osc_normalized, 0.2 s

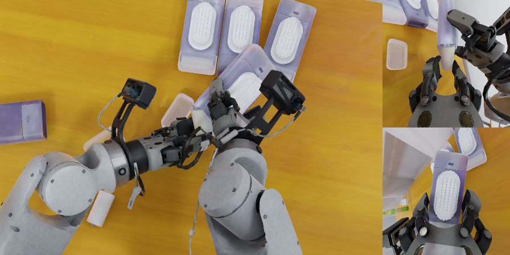R 488 -6 138, 79 17 -59, -29 -74 -60, 83. L 410 33 128, 55 -75 -37, -25 -57 78, 26. Camera 215 5 996, 23 5 -97, 22 -98 0

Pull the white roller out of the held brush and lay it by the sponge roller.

[-0.005, 0.006, 0.000, 0.000, 0.000, 0.000, 0.27, -0.032, 0.018, 0.005, 0.035, 0.093, -0.126, 1.00]
